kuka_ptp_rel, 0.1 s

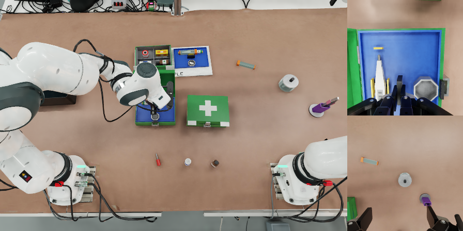R joints -2 1 -4 -90 -1 85 -2, 532 -585 465, -9 -1 -100, -6 -100 2, 89. L joints -40 16 -13 -137 9 152 30, 300 128 64, 0 0 -100, -100 0 0, 9. Camera -99 25 1034, 35 1 -94, 0 -100 -1

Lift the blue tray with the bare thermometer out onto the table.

R: GRIP(89.4)
L: PTP_REL {A1 0.29, A2 -1.95, A3 -0.56, A4 -0.40, A5 -1.03, A6 -1.53, A7 0.64}
L: GRIP(0.4)
